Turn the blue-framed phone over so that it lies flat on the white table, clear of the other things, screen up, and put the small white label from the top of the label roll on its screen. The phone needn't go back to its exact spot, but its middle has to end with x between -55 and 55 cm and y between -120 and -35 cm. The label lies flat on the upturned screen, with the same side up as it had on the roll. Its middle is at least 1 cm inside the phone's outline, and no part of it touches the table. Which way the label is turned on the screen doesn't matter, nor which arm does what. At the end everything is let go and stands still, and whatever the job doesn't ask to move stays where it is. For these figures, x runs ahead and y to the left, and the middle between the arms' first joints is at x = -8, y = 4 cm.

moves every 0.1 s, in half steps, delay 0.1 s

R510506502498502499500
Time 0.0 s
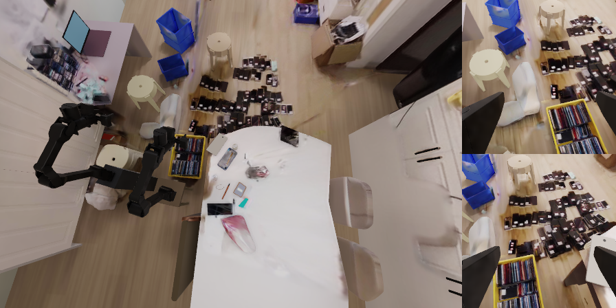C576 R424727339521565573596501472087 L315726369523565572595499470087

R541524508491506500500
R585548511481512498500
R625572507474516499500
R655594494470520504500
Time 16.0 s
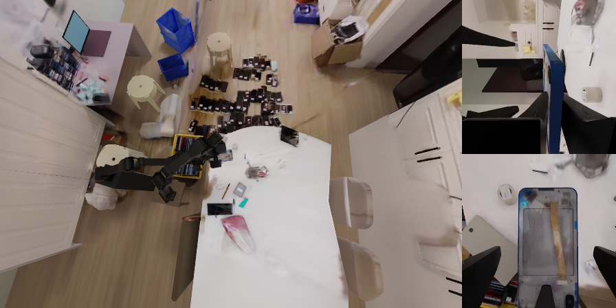C576 R483751312537593505513500401086 L471761311599499513501600497006

R501490498 L500502500473500496494
R500490500 L500500500475500497494
R500494500 L500498500475502497494
R500492500 L500500500473502496494
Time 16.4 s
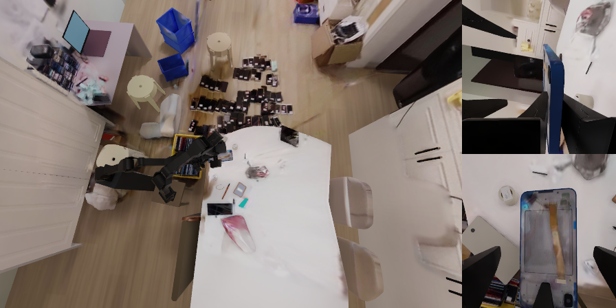C576 R483750312537593505513500401086 L471761311599500513503598478006

R498492499 L500502500473502496494
R498492499 L500498500479500497494
L500500500444502492494
L500500500409504487494
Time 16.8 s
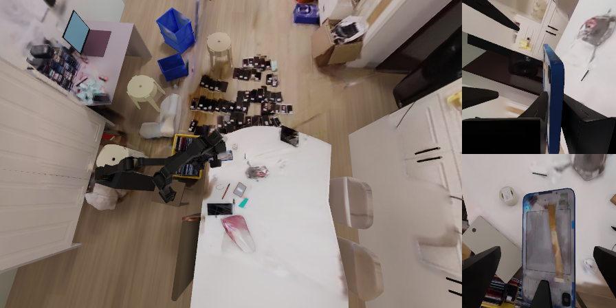C576 R483748312537593505513500401086 L471761311599500513506591460006

L501500498388506484494
L500500500388506484494
L500502500388506486494
L500500500388506486494
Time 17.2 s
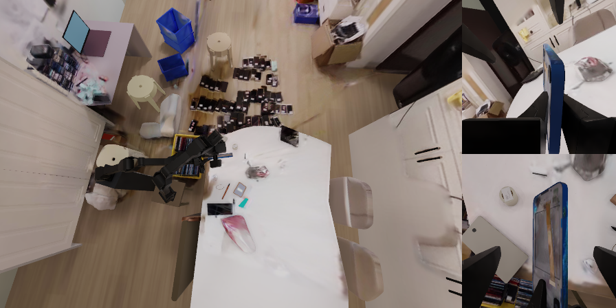C576 R483748312537593505513500401086 L472761311599499513512539409006

L500500500388506486494
L500500500390506485494
L500498500390506485494
L501500498390506485494
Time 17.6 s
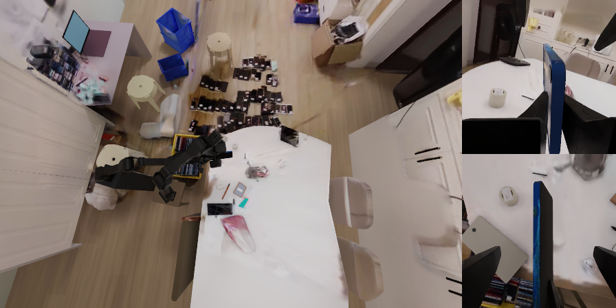C576 R483748312537593505513500401086 L472761311599500513512462408006

L500500500390506485494
L500500500388506486494
L501502498388506486494
L501500498388506484494
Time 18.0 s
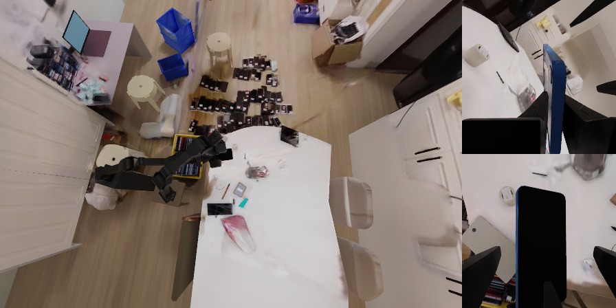C576 R483748312537593505513500401086 L472761310599499513504408462006

L500500500434504490494
L500500500479500497494
hold
hold
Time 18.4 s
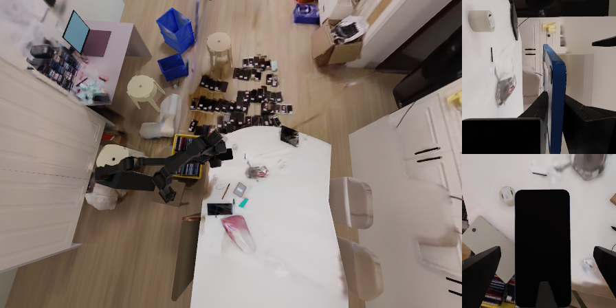C576 R483748312537593505513500401086 L472761310599499513499400499006

hold
hold
R501512503
R501524503
R501530503
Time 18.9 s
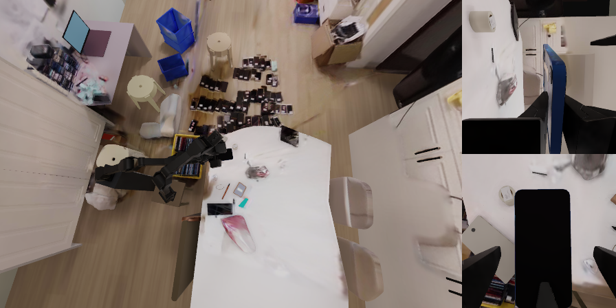C576 R483750312537593505513500401086 L472761310599499513499400499006

R503530503503498499500
R503528503
R501530503
R500518500
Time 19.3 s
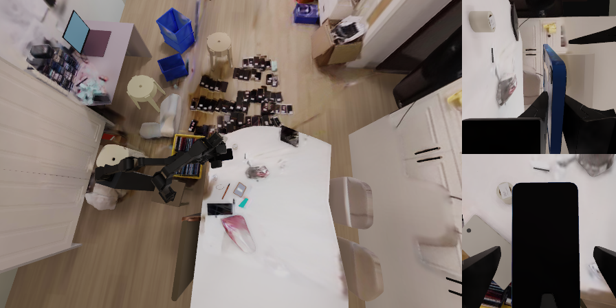C576 R484755313537593506513501401086 L472761310599499513499400499006

R500514500
R500518500
R500518500
R500516500
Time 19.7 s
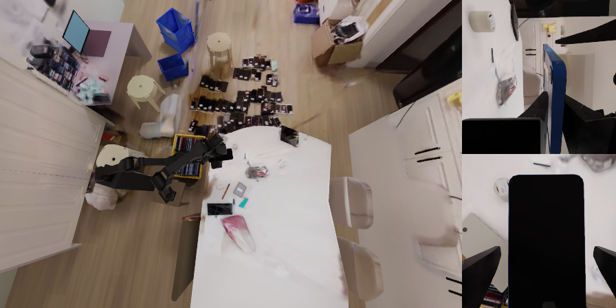C576 R484760313537593506513501401086 L472761310599499513499400499006

R500508500
hold
R500500500500500500476
R500500500500500500476
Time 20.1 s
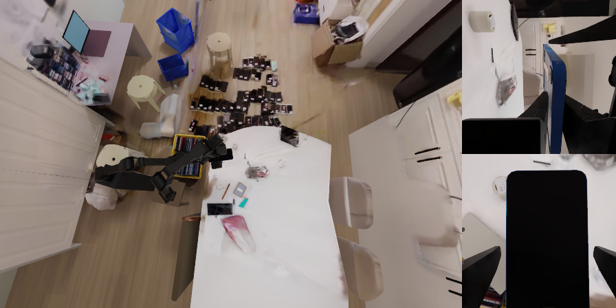C576 R484761313537593506513501401080 L472761310599499513499400499006

R500498500500500500489
R500500500500500500492
R500500500500500500492
R500500500500500500492
L500502500500500500524
L500502500500502500524
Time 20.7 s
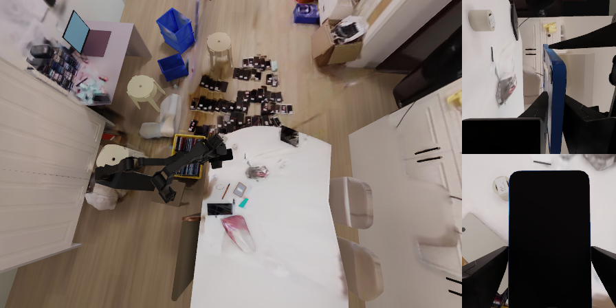C576 R484761313537593506513502401071 L472761310599499513499400499008

L500504500500500500521
hold
hold
hold
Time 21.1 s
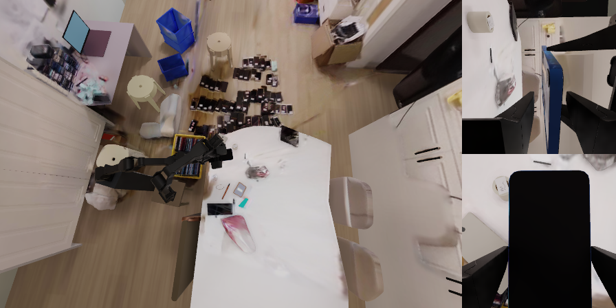C576 R484761313537593506514501401071 L472760310599498513499400499030

L487500499
L477504498
L469504495
L471504496
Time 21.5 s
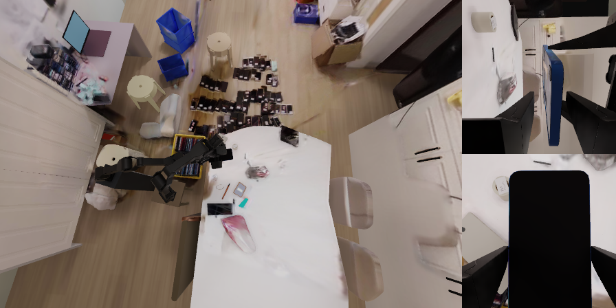C576 R484761313537593506514501401071 L469761310599499513499400499030

L471500496
L471500496
L469500497
L474498495
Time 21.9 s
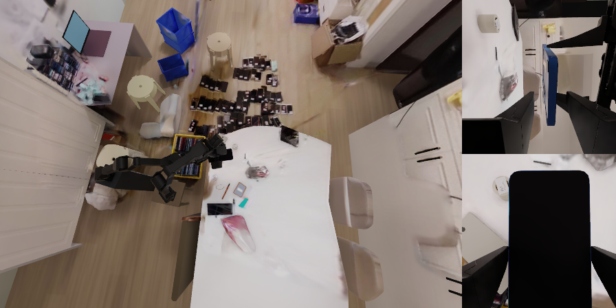C576 R484761313537593506514501401071 L463761309599499513499400499030

R504510495 L474500499
R507520490 L473500501
R509528491 L471500500
R509528491 L471498500
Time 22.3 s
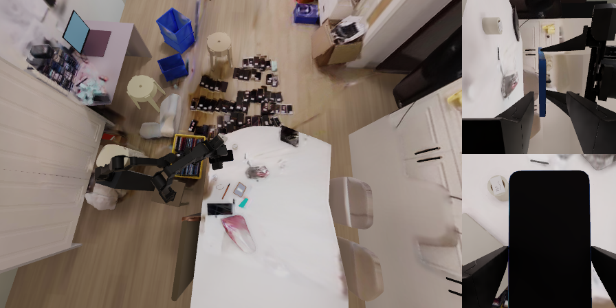C576 R485763311537593506513501401071 L457761309599499514499400499030

R509528491 L471498502
R509528491 L470500499499500502500
R510528492 L470500499
R507520494 L478500499
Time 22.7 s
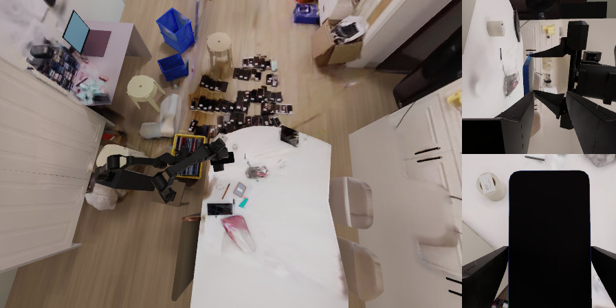C576 R486769309537593506513501401071 L451761310599499514499400499030

R505522494 L480498504500498500500
R506524492497500501490 L476496509500496500500
R508528493 L472498513
R509528491 L472496513500496500500
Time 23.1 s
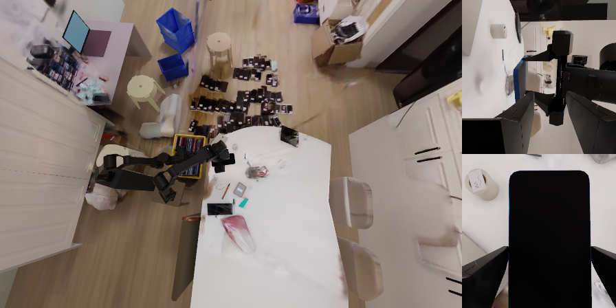C576 R488773308537593506513501401070 L447760310599500515500400499030

R510528492 L473498512500494500500
R510526492 L472496507
R510528492 L472496509501496498500
R508520493 L481496509
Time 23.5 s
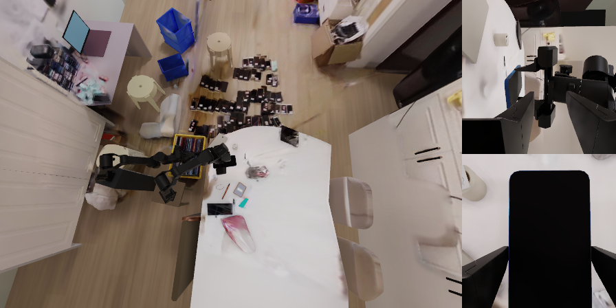C576 R490778306537593505513500401070 L441759313598499518500400499030

R503520497 L481498509500496500500
R500526500 L478496510
R503532499 L473500512500496500500
R503532497 L473498512
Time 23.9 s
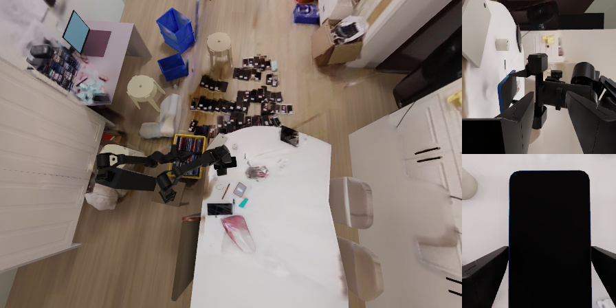C576 R491783305537593505513500401070 L437759315598499520499400499030

R503530499 L473496512500496500500
R503532499 L472494513500494500500
R503532499500502500490 L472496513
R503522499 L481498507
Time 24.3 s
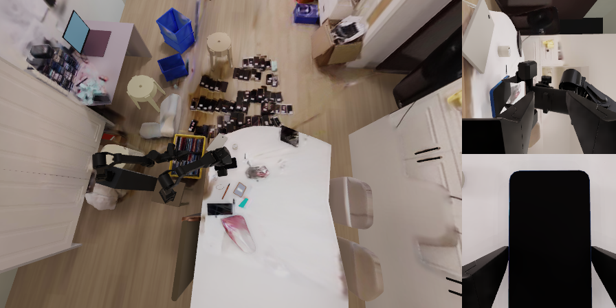C576 R491789304537593505513500401070 L431758317597499523500400499030

R500518500 L482498505500498500500
R500520500 L478496510
R499518502 L475498511500496500500
R499514502 L474496512
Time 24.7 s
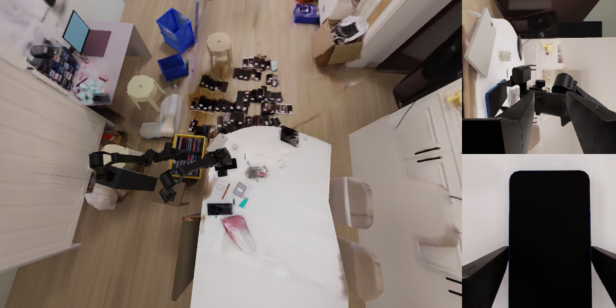C576 R491793304537593505513500401070 L427758319597500525500400499030

R500508500 L484498506500496500500
R500504500 L489498504
R500502500499500502516
R497502501499500502516
